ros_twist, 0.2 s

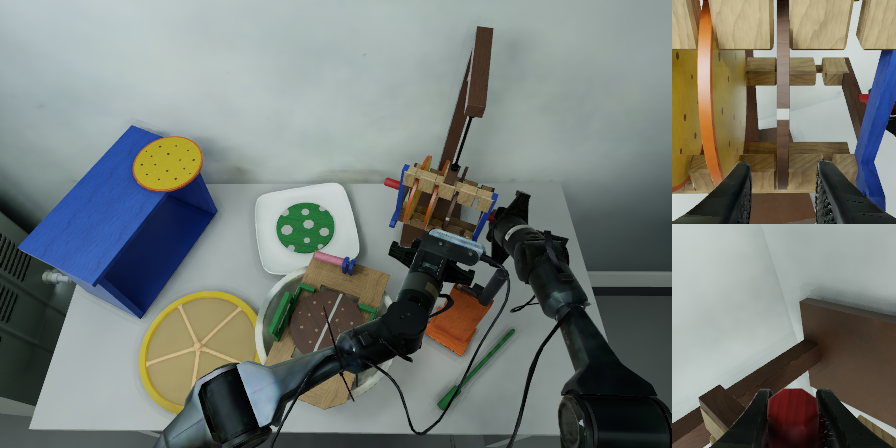R 458 -310 189, 74 -4 -68, -64 29 -71, 17. L 388 -180 239, 86 -38 -34, -41 -91 -1, 26. Camera -2 -11 944, 51 2 -86, 0 -100 -2

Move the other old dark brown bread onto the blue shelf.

right_twist: {linear: {x: 0.000, y: 0.000, z: 0.000}, angular: {x: 0.00, y: 0.00, z: 0.00}}
right_gripper: {position: 0.000}
left_twist: {linear: {x: 0.028, y: -0.010, z: 0.002}, angular: {x: -0.04, y: 0.02, z: 0.01}}
left_gripper: {position: 0.026}
